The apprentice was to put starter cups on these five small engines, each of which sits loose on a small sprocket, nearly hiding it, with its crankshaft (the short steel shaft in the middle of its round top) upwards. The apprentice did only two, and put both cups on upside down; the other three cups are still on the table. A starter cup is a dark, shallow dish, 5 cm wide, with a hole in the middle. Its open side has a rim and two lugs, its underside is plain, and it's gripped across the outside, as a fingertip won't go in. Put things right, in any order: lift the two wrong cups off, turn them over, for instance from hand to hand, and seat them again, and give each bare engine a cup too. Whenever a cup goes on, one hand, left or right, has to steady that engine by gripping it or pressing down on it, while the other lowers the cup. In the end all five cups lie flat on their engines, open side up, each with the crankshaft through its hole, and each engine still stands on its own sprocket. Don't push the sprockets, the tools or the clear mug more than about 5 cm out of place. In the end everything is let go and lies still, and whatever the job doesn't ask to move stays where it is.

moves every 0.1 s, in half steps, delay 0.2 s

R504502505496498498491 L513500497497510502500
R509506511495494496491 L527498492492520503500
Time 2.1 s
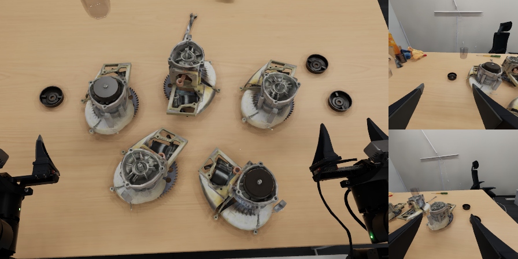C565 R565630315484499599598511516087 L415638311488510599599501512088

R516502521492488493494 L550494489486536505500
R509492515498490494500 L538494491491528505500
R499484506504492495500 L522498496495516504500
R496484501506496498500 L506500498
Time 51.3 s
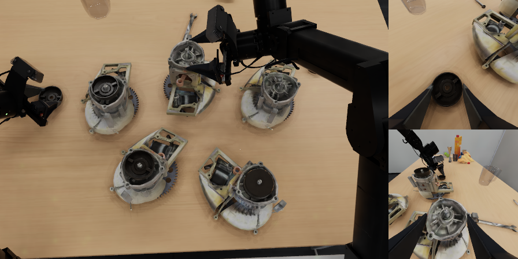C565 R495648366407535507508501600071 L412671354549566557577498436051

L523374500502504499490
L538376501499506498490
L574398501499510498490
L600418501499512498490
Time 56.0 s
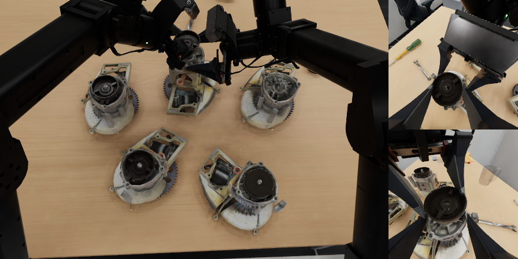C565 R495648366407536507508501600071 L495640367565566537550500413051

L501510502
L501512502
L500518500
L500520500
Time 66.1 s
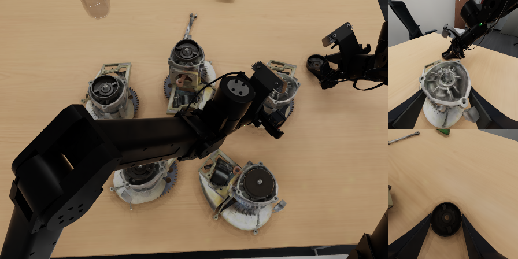C565 R578670378453569555578504562054 L542653344574536557562500421069

R473358475508476504490
R457368445506464505490
R440396413505450506490
R430414397505440506490
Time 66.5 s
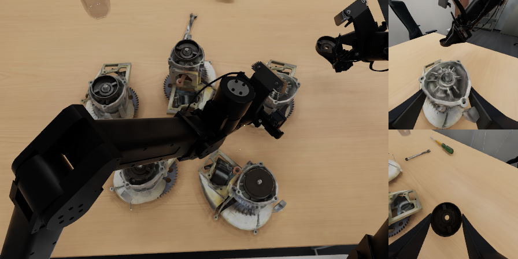C565 R575650374449569551572502569054 L542653344574536557562500421069

R423432388506434505490
R417440384506432505490
R403454405508438507490
R395466427506446508490
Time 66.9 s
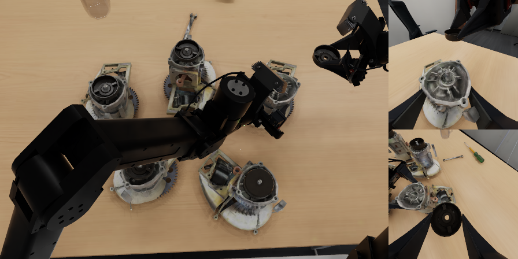C565 R562638351433570525539504592054 L542653344574536557562500421069

R403482467507464509490
R417494494507480509490
R442496510507492509490
R460492514507496509490
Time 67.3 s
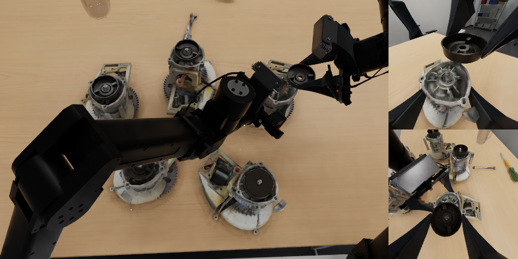C565 R547637344430570511519504598054 L542653344574536558562500421069

R477488513506498508490
R487486510506498508490
R491486507506498508490
R491486507505498509490
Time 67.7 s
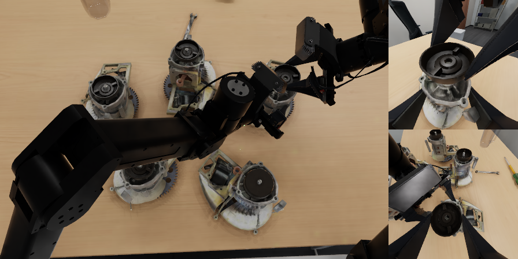C565 R543638345429570511518504598054 L542653344574536558562500421069

R491488507505498509490
R491486507505498509490
R491486507505498509490
R491488507505498509490
R491488507505498509490
R491488507505498509490
R491486507505498509490
R491486507505498509490
R491488507505498509490
R489488509505498509490
R486488508505498509490
R488498507506498508490
R489506509506498508490
R491510507505500509490
R490506510506500508490
R491504507505498509490
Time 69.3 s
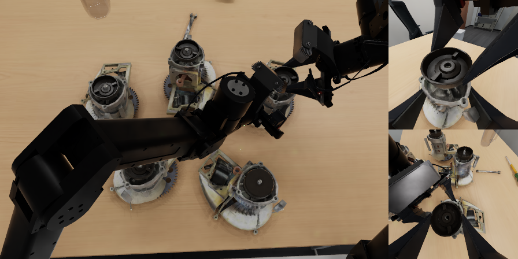C565 R543641345429570511518504598054 L542653344574536558562500421069

R492502509506498508490
R491506507505498509490
R491504507505498509490
R491498507505498509490
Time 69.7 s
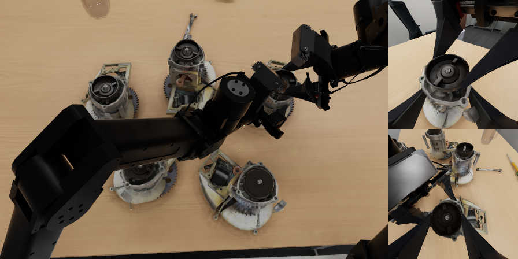C565 R543643345429570511519504598054 L542653344574536558562500421069

R491492507506498508490
R492488509506498508490
R492488509506498508490
R491488507505498509490
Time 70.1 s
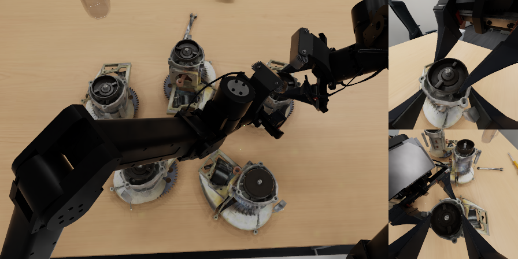C565 R543644345429570511519504598054 L542653344574536558562500421069

R491488507505498509490
R491488507506498508490
R491488507505498509490
R491488507505498509490
R491488507505498509490
R491488507505498509490
R491488507505498509490
R492488506505498506490
R494492505504498505490
R497496502
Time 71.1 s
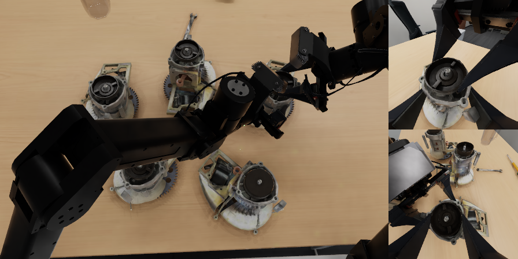C565 R542644345428568511518503598054 L542653344574536558562500421069

R497494502
R497494502
R497496502
R497496502
R497496502
R496496501
R496496501
R496496501
R496496501
R497494502502500503517
R497494502502500503517
R497496502501500502515
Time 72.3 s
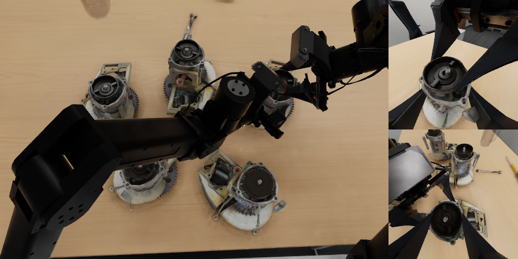C565 R542643346427567512518502598061 L542653344574536558562500421069

R502500499
hold
hold
hold
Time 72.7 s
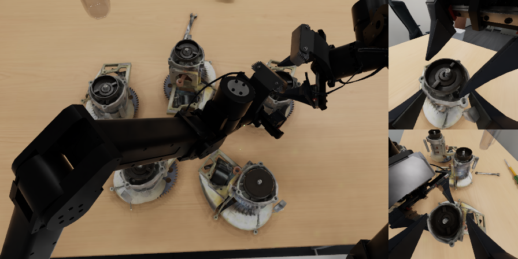C565 R542643346426566512518502598069 L542653344574536558562500421069

hold
R519484495499500498509 L500500500500500500519
R537468492499500498509 L500500500500500500519
R548434473499504498505 L494474492500502500515
R546408454499508498500 L495440481502506496500
R516406436500512500500 L482400464513512500500
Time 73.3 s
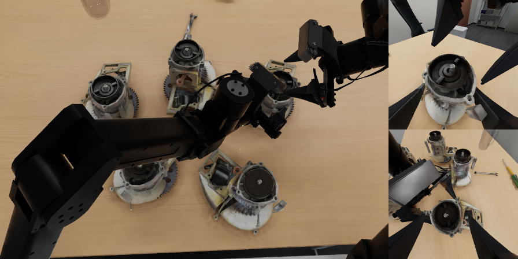C565 R548634344427567513520502598078 L539654345570539559564501423086

R492422428499514498500 L472376448522518506500
R476446420496518498500 L466378427547534522500
R476458417495522496500 L467398412567548537500
R475474416495526496500 L469428402580556547500
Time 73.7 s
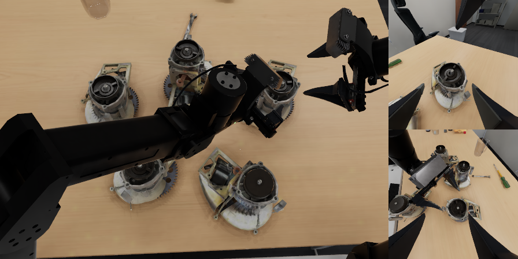C565 R547619329429567521528501596078 L532635336573536558554521419086

R474484414496528498500 L472442402585556548500
R472498412498528497500 L473452404590556544500
R472506415498530497500 L473456404590556541500
R475522423498530497500 L473460404592554537500
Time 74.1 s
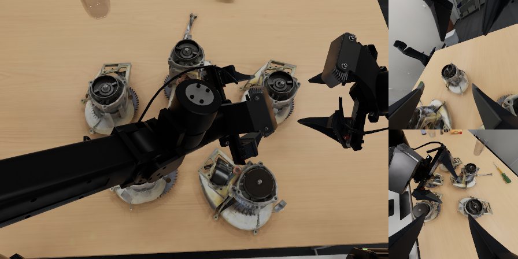C565 R541615313433568529540501592078 L525627321579534551520565427086

R479534430496530498500 L473460404594554536500
R481542444496528498500 L472466402597552533500
R483544452498526497500 L471468404597552531500
R487546464500524497500 L471476404598550528500
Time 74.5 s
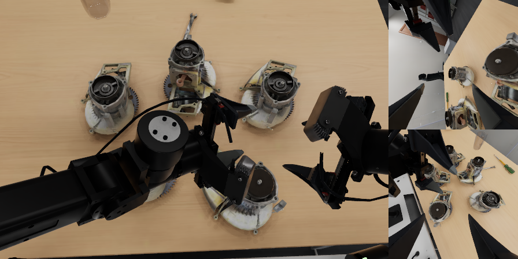C565 R536621296439570536551501586078 L518622305586529543482594473086

R491546472502522499500 L471480404599548527500
R487542487500520500500 L473490407596544522500
R483540498500520500500 L474496414590542518500
R483528514503516500500 L479498430577534514500
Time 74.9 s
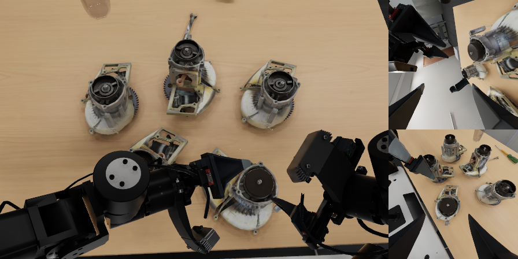C565 R533630287443572540558501581078 L511620288591524533464587535086

R484518522504514502500 L485494441565530508500
R489506521504508502500 L492492458544522504500
R494500515504506502500 L497490470530516499500
R499498511 L501488482516510498500
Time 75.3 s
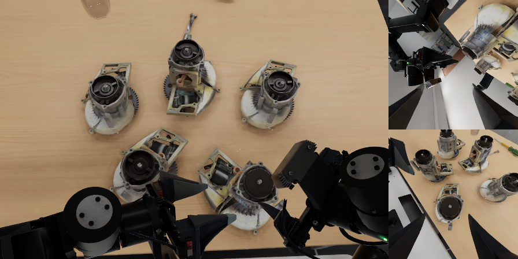C565 R530634288446572543563501578078 L506622278594522526466561572086

R500498510 L504488489508508497500
R500498510 L507486492504506495500
R499498508 L505486491504506495500
R499498508 L505484491504506495500
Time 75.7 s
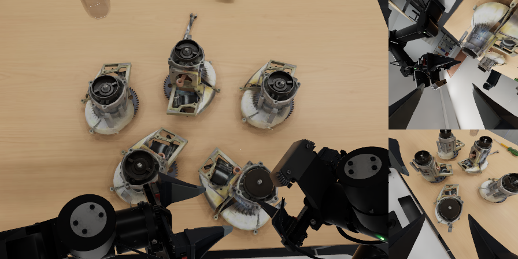C565 R530634288445572543563501578078 L506623277594521526467557575086

R500498510 L505484491501506494500
R500498510 L507486492501506494500
R500498510 L505486491502506496500
R499498508 L505486491502506496500
R499498508 L505486491501506494500
R500498510 L507484492501506494500
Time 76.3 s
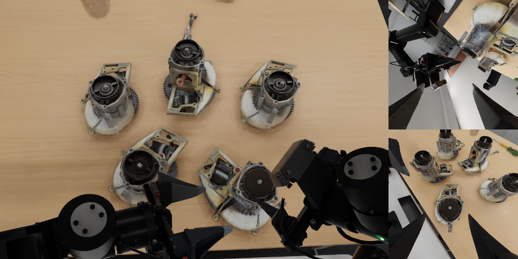C565 R530634288445572543563501577078 L506623277594522525467557575086

R500498510 L507484492502506493500
R499498508 L505484491502506493500
R491516515502502499500 L505484491502506493500
R484532522500500500500 L505486491502506496500
R480540523 L505484491502506496500
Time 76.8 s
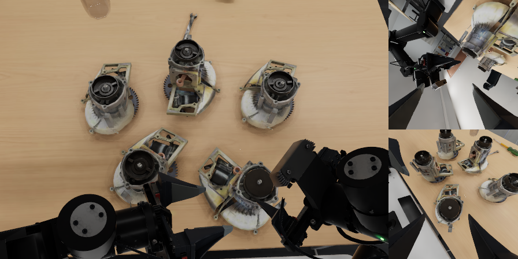C565 R530636289446572543563502577078 L506623277594521526467557575086

R480534520 L505486491502506496500
R486526518 L507484492502506493500
R491522515 L507484492502506493500
R493516511 L507484492502506493500
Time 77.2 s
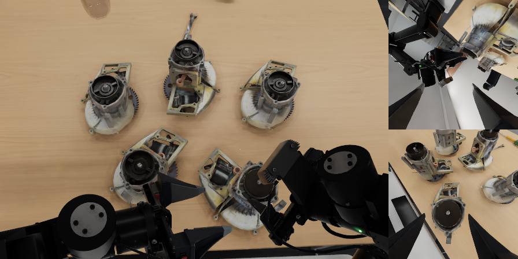C565 R527643291446573541563503578078 L506623277594522526467557575086

R495510509 L505484491501506494500
R497504510 L505486491501506494500
R499500508 L505486491502506496500
R499498508 L505486491502506496500
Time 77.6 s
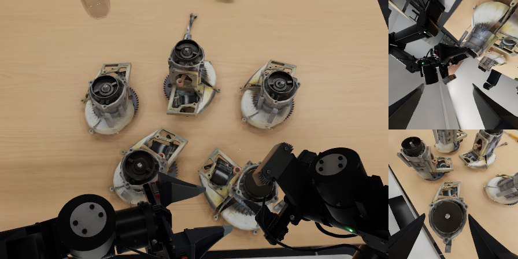C565 R527646291446573542563503578078 L506622277594521526467557575086

R499498508 L505486491502506496500
R499498508 L505486491501506494500
R498498507 L505486491501506494500
R498498507 L507486492501506494500
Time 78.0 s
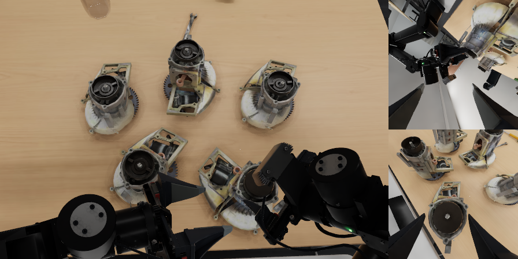C565 R527646292446573542563503578078 L506623277594521525467557575086

R501500507 L505486494502506496500
R501500507 L507486492502506496500
R499500506 L505486494502504496500
R499500506 L504490492502504496500
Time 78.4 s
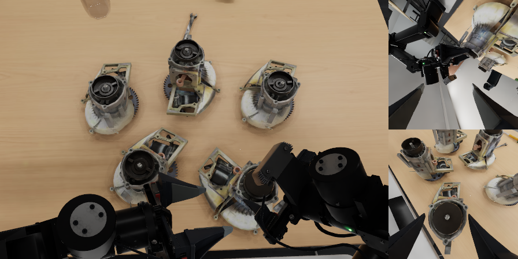C565 R526646292445573542563502578078 L506622277595521525467557575086

R502500506 L504490495
R502500506 L504490495
R501500504 L504490495
R501500504 L504490495
R501500504 L504490495
R501500504 L504490495
R501500504 L504490495
R501500504 L504490495
R499500506 L504490495
R500500503 L503490498
R500500503502502499460 L503490498
R501500504502502499460 L504490495
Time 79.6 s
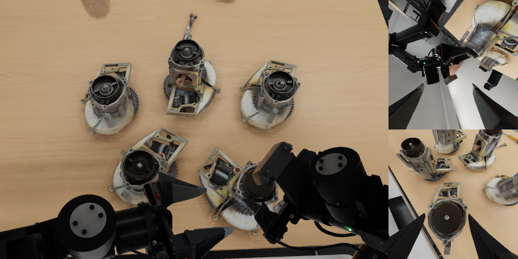C565 R527646292445572542563502578078 L506622276595521525468557576086

R501500504502502499460 L504492495
R500500503500502500460 L504492495
R500500503500502500460 L504492495
R500500503501502502460 L502492496
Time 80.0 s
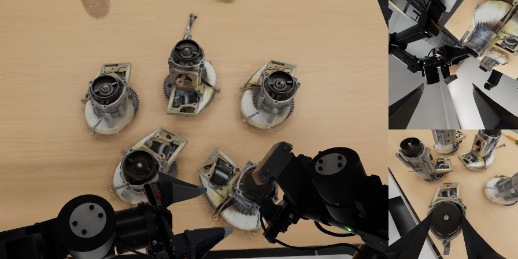C565 R527646292446572543563501577051 L506622276595520525468557576086

R500476503 L502492496
R500452503 L504492495
R500420503482516509490 L504494495
R502406503461530515490 L502494496
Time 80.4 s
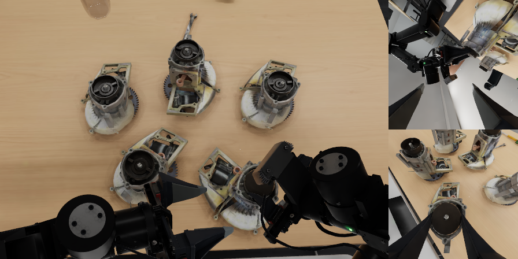C565 R526640292446572542564503577051 L506622276595520525468557576086

R502426499442544523490 L520494512
R501452494430552527490 L538492529
R501470492422556527490 L549488540
R499468493424556529490 L552484541501504494500
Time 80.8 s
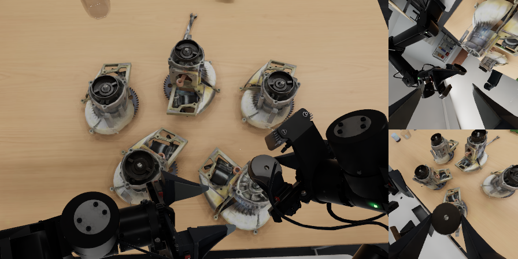C565 R526627293446577533577531556051 L509623279594522525467557575086

R498468491428552528490 L541486529501506494500
R498468491432550527490 L528486519501506494500
R497474492444540523490 L515488506502504496500
R498480494454534518490 L509488498502504496500
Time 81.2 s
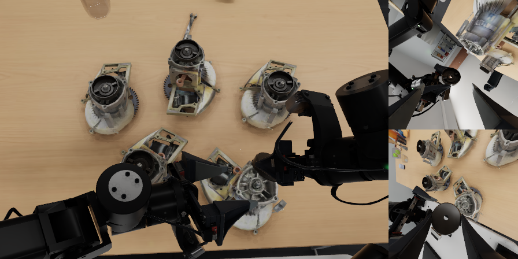C565 R527621292441579517581559507051 L516622286595521525468558575086

R496486495467522513490 L505490496
R496488495477514510490 L505490496
R498492497489508506490 L505490496
R498496497495504504490 L504490495
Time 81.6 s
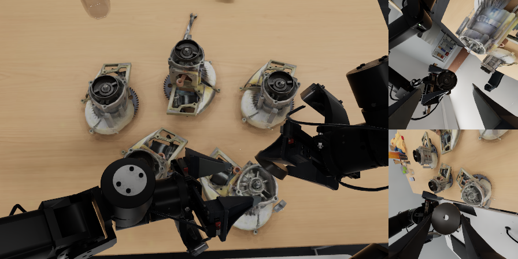C565 R526619292437577510574564481051 L517622287595521525468558575086

L504490495
L504490495
L504490495
L504490495
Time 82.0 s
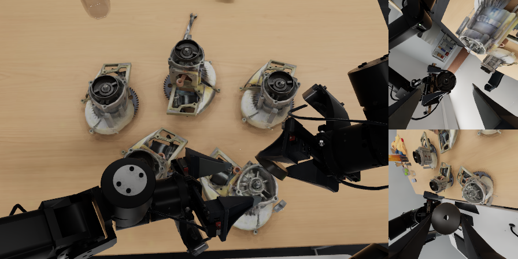C565 R526618292436576509573564478051 L517622287595521525468558575086

L505492496
L503494498
hold
hold
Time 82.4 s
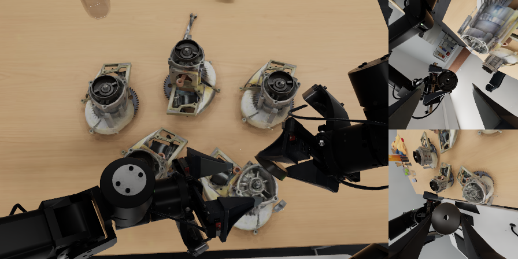C565 R526618292436576509573565478051 L517621286595519524469558576086

hold
L518498506500500500491
L534496511500502500491
L541492516500500500494
L538490516
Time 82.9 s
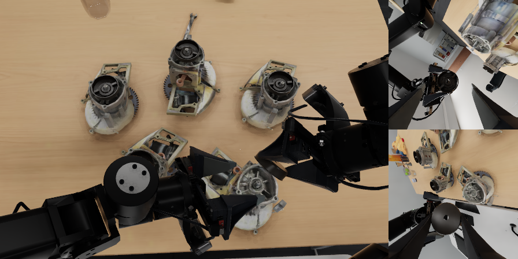C565 R526618292436576509573565478051 L520621288595520523470558576079

L529490515
L519492515
L511496511
L507500509
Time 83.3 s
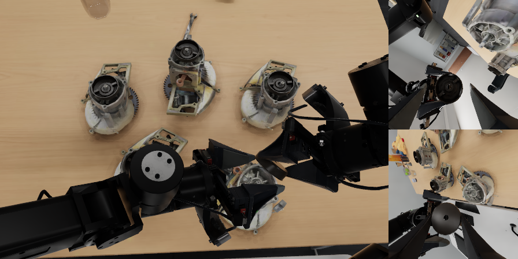C565 R526618292436576509573565478051 L526618290596519523471558576078

L502502506
L500504503
L498506501
L498506501
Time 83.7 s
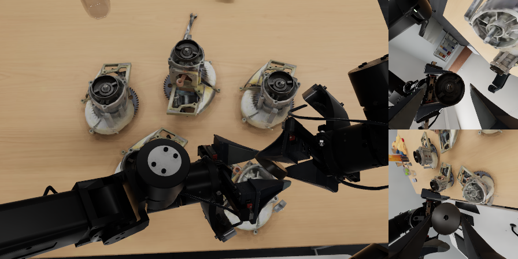C565 R526618292436576509573565478051 L527618291596519523471558576078

L498504501
L498504501
L498504501
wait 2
L498502501500500500460
L498502501500500500460
